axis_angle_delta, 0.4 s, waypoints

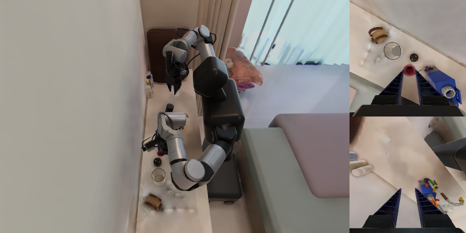R 254 -211 253, -1 -2 -100, -72 69 -1, 40. L 315 197 188, 26 13 -96, 53 -85 3, 35. Camera 231 654 1118, 1 -61 -79, -100 -1 0

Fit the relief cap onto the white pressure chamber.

right position: -0.1 -1.0 0.0; rotation: 0.30 0.04 -0.95 0.6; gripper: 4.1
left position: -0.7 -11.2 2.6; rotation: 0.04 0.11 -0.99 12.7; gripper: 0.0
